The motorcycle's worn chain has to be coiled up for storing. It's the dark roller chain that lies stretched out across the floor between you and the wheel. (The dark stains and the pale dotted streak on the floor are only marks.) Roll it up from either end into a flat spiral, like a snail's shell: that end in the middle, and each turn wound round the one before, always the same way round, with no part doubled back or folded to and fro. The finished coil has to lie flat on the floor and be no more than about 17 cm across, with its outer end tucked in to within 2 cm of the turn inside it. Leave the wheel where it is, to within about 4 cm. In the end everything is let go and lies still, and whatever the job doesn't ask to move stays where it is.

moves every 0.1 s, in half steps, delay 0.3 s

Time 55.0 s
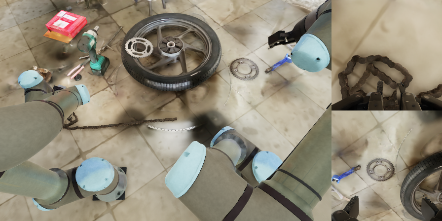C561 R600631387501587549400502498087 L372726363501600500599499486022

L498500499500370500500
L498500499500370500500
L500500500500370500500
L500500500500370500500
L500500500500370500500
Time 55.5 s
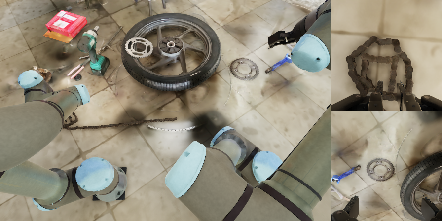C561 R600631387501587549400502498087 L372726363500600501571499571022

L500500500500370500500
L500500500500372500500
L500500500500372500500
L500500500500370500500
L500500500500370500500
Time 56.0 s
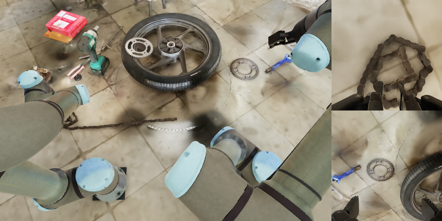C561 R600631387501587549400502498087 L372726363499600500466499594022

L500500500500370500500
L500500500500370500500
L500500500500370500500
L500500500500370500500
L500500500500370500500
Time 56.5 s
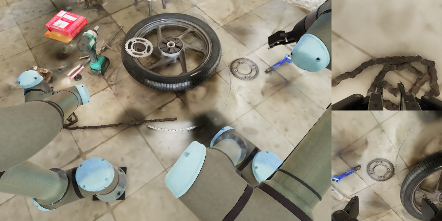C561 R600631387501587549400502498087 L372726363499600499402499519022

L500500500500370500500
L500500500500372500500
L500500500500372500500
L500500500500370500500
L500500500500370500500
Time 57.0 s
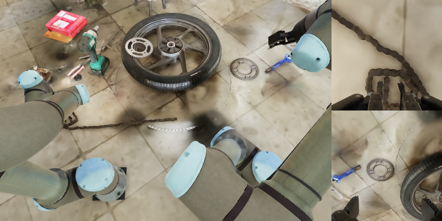C561 R600631387501587549400502498087 L372726363500600499426499433022

L500500500500370500500
L500502500500370500500
L500502500500370500500
L500500500500370500500
L500500500500370500500
